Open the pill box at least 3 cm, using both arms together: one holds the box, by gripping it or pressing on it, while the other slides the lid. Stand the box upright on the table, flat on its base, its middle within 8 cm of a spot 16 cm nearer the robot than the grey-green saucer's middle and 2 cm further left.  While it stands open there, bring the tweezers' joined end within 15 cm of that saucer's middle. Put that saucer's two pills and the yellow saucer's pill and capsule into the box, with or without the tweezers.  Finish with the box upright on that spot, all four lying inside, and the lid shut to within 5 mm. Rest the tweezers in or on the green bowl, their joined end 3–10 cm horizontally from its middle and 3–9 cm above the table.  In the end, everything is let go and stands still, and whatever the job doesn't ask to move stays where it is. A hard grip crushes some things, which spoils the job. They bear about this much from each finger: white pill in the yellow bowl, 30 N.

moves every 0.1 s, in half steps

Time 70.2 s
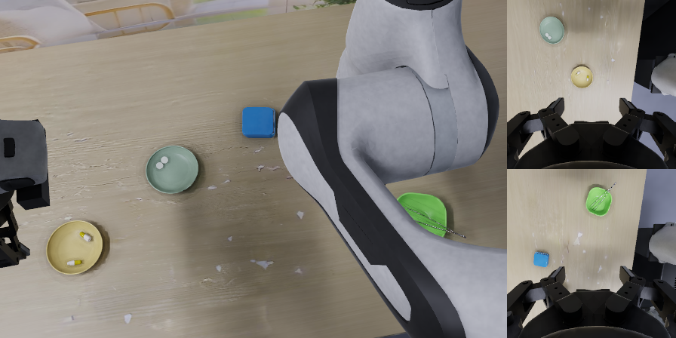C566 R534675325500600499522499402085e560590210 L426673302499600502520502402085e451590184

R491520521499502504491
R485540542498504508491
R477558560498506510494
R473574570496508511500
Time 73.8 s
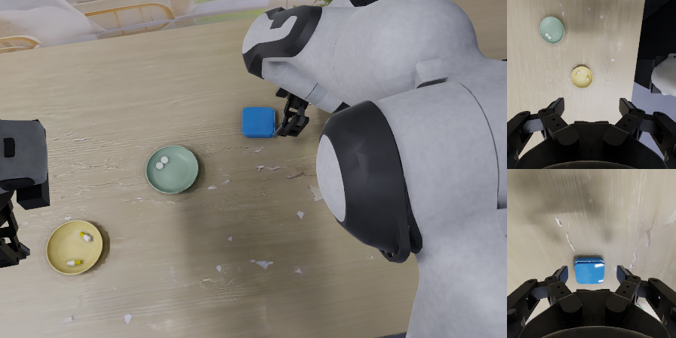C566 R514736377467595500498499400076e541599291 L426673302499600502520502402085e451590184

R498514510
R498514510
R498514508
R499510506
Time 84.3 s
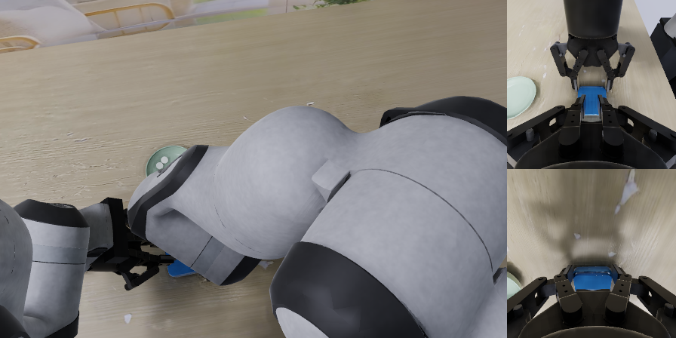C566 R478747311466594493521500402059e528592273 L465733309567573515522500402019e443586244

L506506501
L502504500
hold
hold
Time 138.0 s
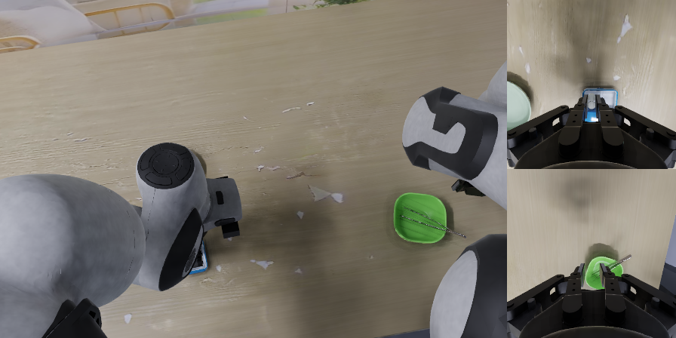C566 R586718336500600500522500402024e554583250 L475742315501600500522500402012e454589249

L498500498500500502507
L498500498500500502507
hold
L480470500500508500500
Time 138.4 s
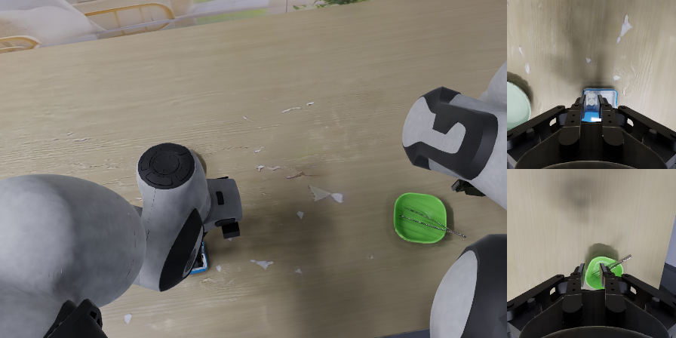C566 R586718336500600500522500402024e554583250 L475742314500600500521500402019e454588248

L461442500500516500500
L431444499500530502500
L408454501500540502500
L417472496500536502500
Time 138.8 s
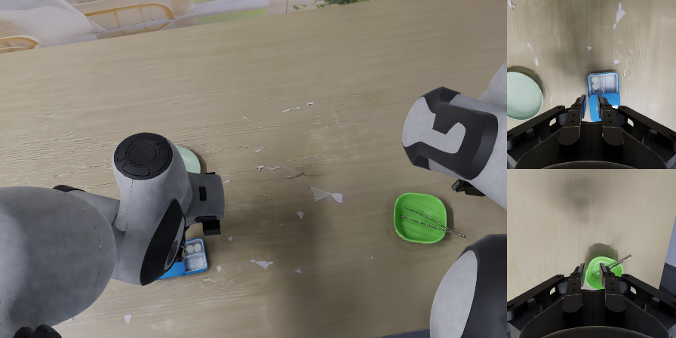C566 R586718336500600500522500402024e554583250 L467735316500600501509501400019e450586243

L413488494498540502500
L413496494498544502500
L429500495498538502500
L423498498498540502520
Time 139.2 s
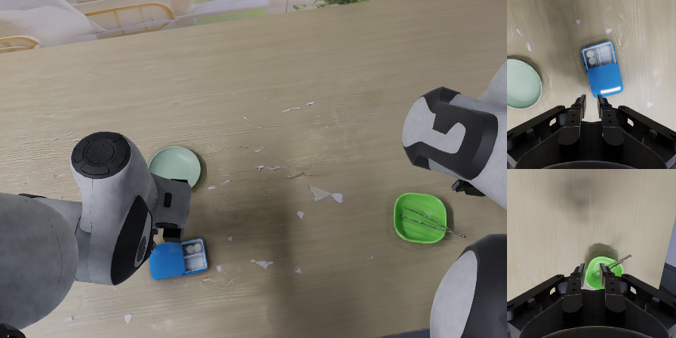C566 R586718336500600500522500402024e554583250 L457735315500600501493501400019e447585241

L416498500498544502520
L428498501498538502517
L420498499498540502507
L414498500498546502500
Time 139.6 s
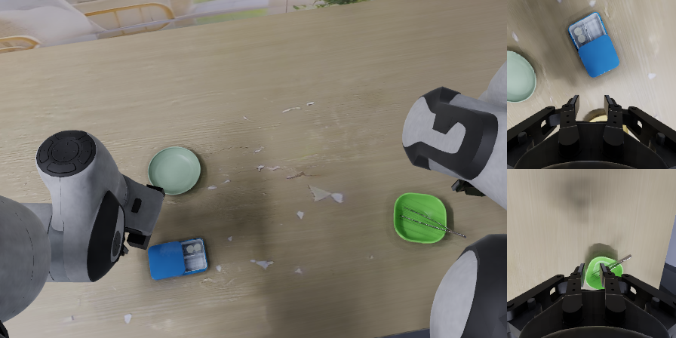C566 R586718336500600500522500402024e554583250 L445735316500600500473501404040e444585241

L429498499498538500500
L424498500498538500500
L428498501498538500500
L432498502498538500500
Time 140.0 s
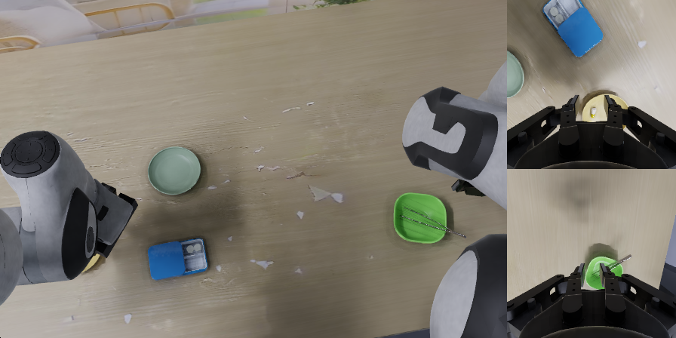C566 R586718336500600500522500402024e554583250 L434735315500600500456501410039e442585241

L450498504498526500500
L460508506498520500500
L468514507498516500500
L470520508498512500500
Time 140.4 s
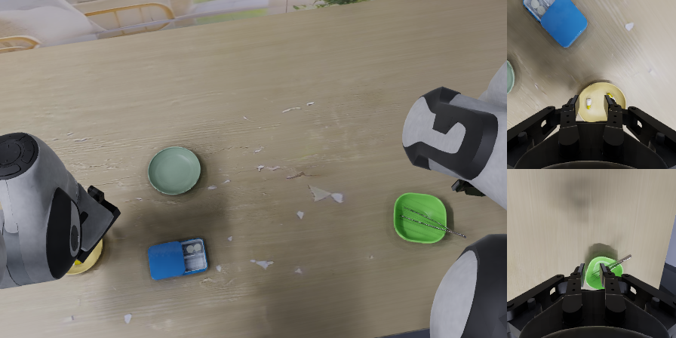C566 R586718336500600500522500402024e554583250 L429735314500600500447500415039e441585241

L471524510498510500500
L473526513500508500500
L472528515500508500500
L474528515500506500500
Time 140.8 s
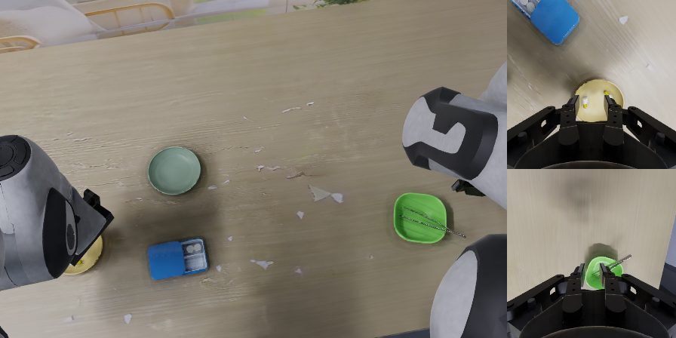C566 R586718336500600500522500402024e554583250 L426737314501600499444500417039e440586243

L472528516502506502500
L476524517
L480520516
L484516515
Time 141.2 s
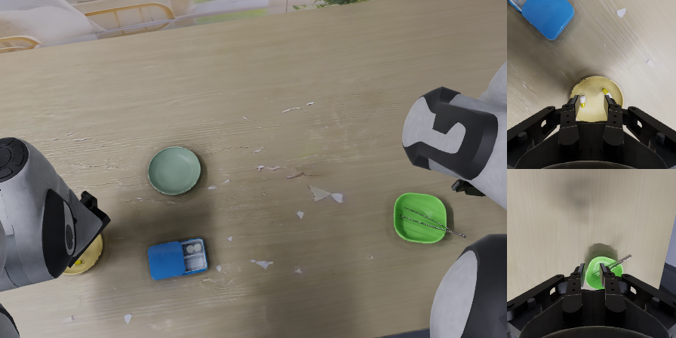C566 R586718336500600500522500402024e554583250 L425738314500600499443499418039e440587245

L486514516
L486512516
L486512516
L489510514
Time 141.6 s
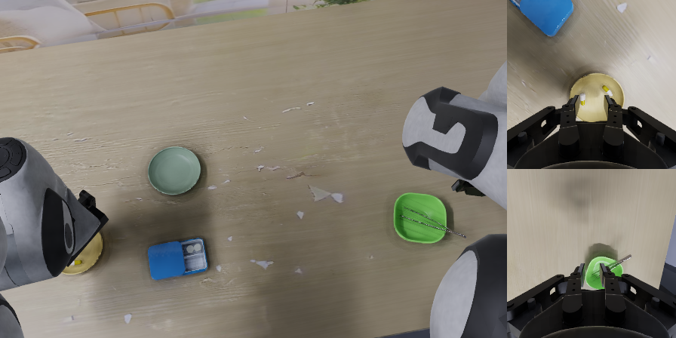C566 R586718336500600500522500402024e554583250 L423739315500600500443500418039e440587247

L494508509
L501506506
L505502503
L506500501
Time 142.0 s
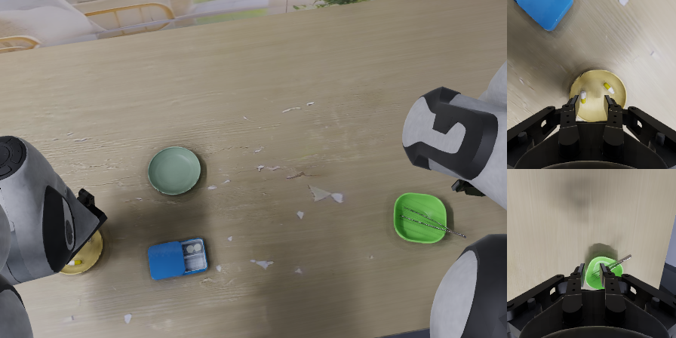C566 R586718336500600500522500402024e554583250 L423740316499600500442500418039e440588249

L504498499
L500496498
L498496498
L500496498
L500496498
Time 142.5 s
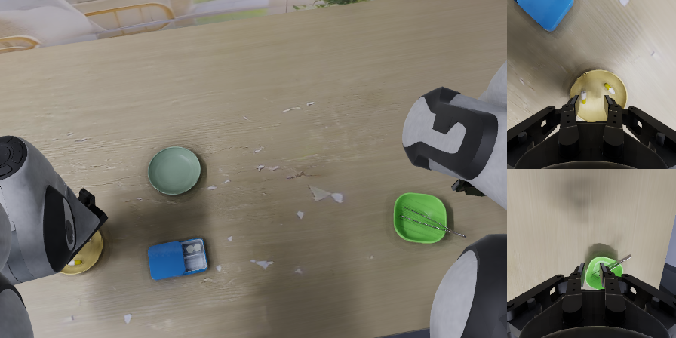C566 R586718336500600500522500402024e554583250 L423740316500600500442500418039e440588249

L502496498
L502496498
L502496498
L502502498
L504508501
L504512501
L502518498
L500522498
L498526498
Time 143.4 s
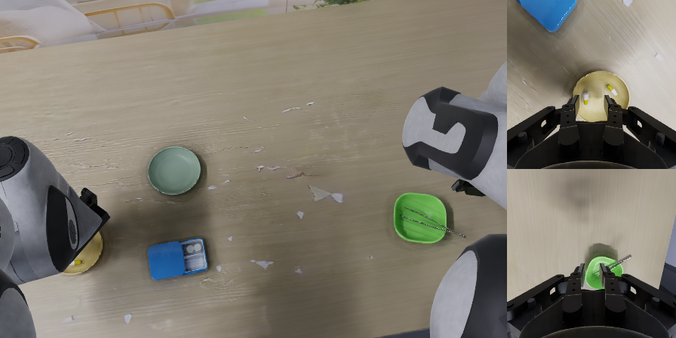C566 R586718336500600500522500402024e554583250 L424741317500600501443501418039e441588250

L497524495
L497520497
L497514497
L496512499
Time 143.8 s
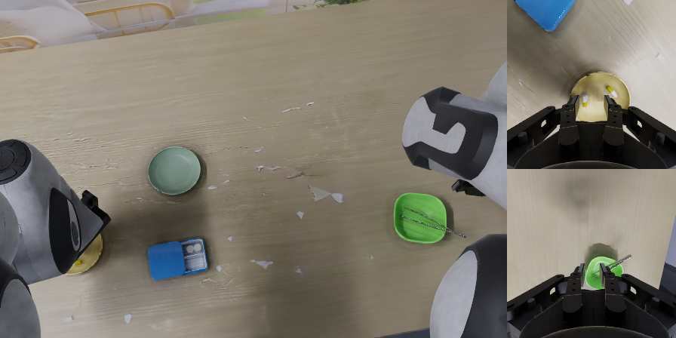C566 R586718336500600500522500402024e554583250 L424742316500600501443500418039e441589251

L498510500
L498510500
L498510500
L498508500
L498504502
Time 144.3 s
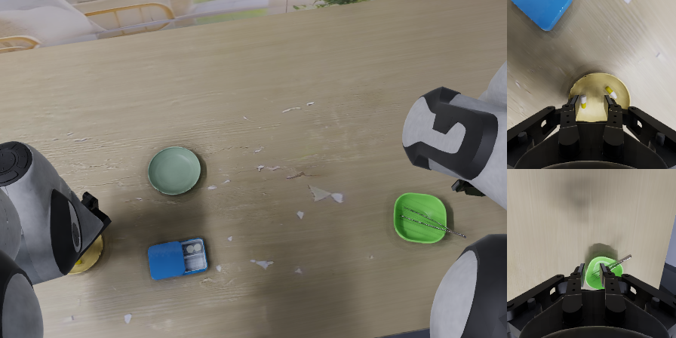C566 R586718336500600500522500402024e554583250 L424743316500600500442500418039e441589252

hold
hold
hold
hold
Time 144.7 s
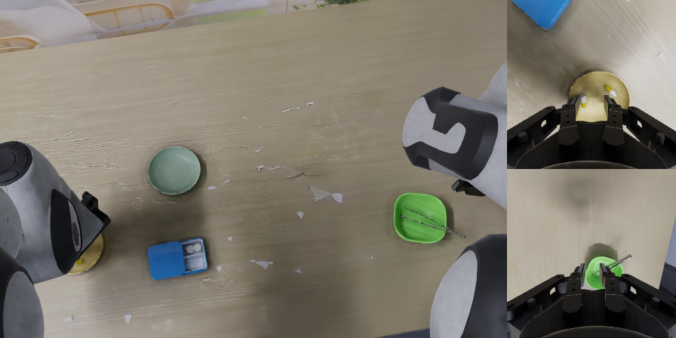C566 R586718336500600500522500402024e554583250 L423744316500600500442500418039e441589253

hold
hold
hold
L500500498498500500477
L500502498498500500477
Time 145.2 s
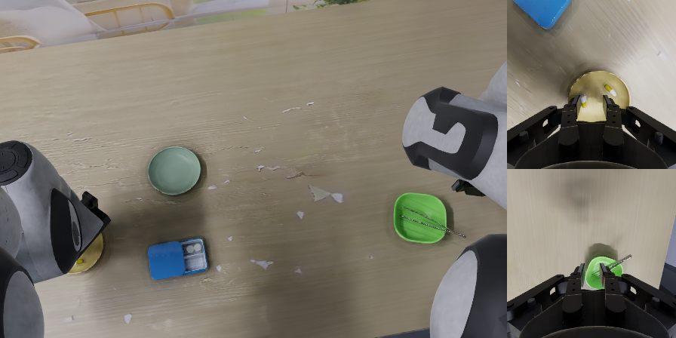C566 R586718336500600500522500402024e554583250 L423744316500600500442500418031e441589253

L500504498498500500480
L500506498498500498490
L502508498
L500508500
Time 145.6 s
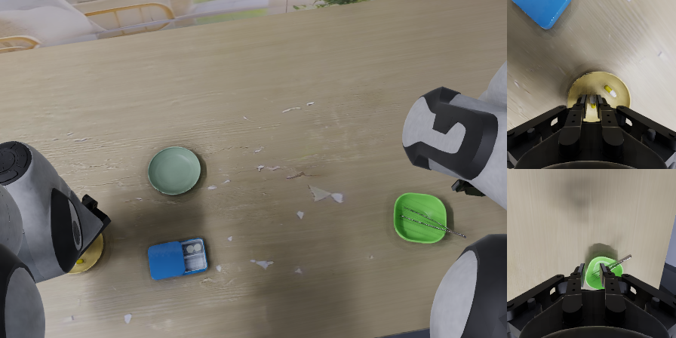C566 R586718336500600500522500402024e554583250 L423744316500600500442500418016e441590253

L500506500
hold
hold
hold
